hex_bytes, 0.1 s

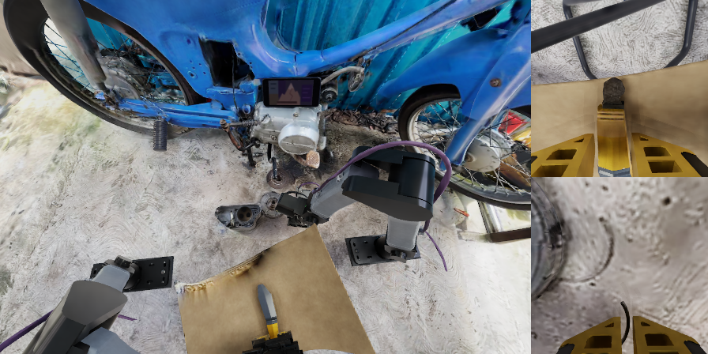R 158 774 190, 1 99 17, 100 1 -9, 3. L 44 527 -122, 8 97 21, -97 13 -20, 19. Camera 810, 4 91 42, 100 -5 0

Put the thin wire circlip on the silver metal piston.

7FA805802800800800FB6800800800800800800FFF
